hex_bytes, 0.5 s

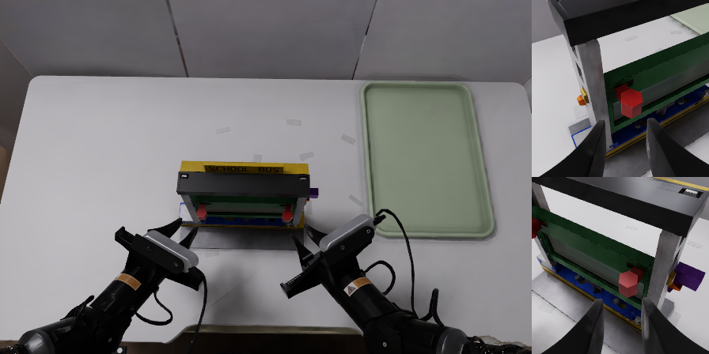R 69 744 193, -50 44 75, 84 2 55, 24. L -133 763 205, 45 45 77, 86 1 -51, 26. Camera 929, 1 93 37, 100 -1 0

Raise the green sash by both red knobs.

7B681689174F7EE839C0A8038037FD800800800BE3
